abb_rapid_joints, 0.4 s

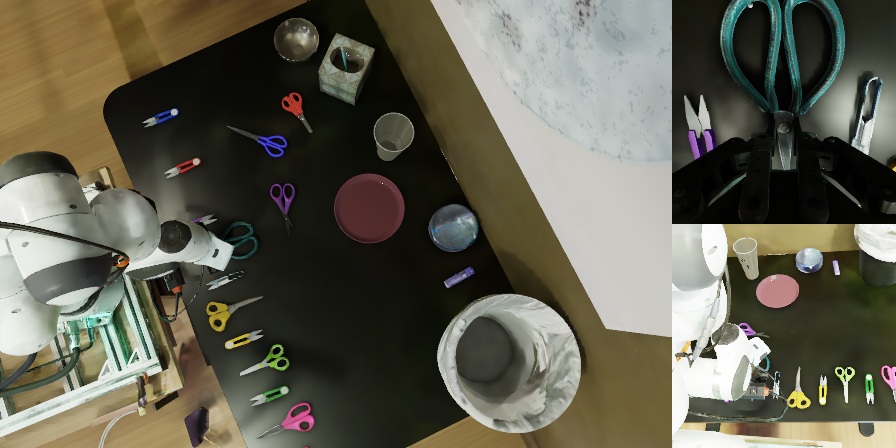R joints 0 27 -1 -168 2 195 -3, 289 -10 14, 0 0 -100, -1 -100 0, 20. Camera 559 -240 1414, 4 12 -99, 93 -37 -1
MoveAbsJ [-0.2,26.9,-1.1,-167.6,1.8,194.9,-3.4], vmax, fine, tool0;
g_MoveTo 19.5;

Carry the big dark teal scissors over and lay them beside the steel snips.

MoveAbsJ [0.1,26.2,-1.1,-168.0,2.1,194.7,-3.4], vmax, fine, tool0;
g_MoveTo 0.1;
